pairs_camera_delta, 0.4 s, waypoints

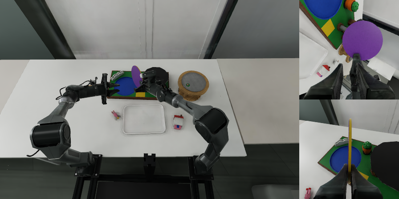R -44 -97 892, -52 -34 78, 85 -31 43, 4. L -178 -64 844, 76 -16 63, 13 -91 -39, 24. Camera 907, 0 -52 -86

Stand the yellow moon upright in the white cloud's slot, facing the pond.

R: position x=-26 y=-22 z=+21 rotation rx=+23.6 ry=+7.8 rz=-17.8 grip=-4 | L: position x=-30 y=-32 z=+6 rotation rx=+7.1 ry=-2.9 rz=-0.6 grip=+1
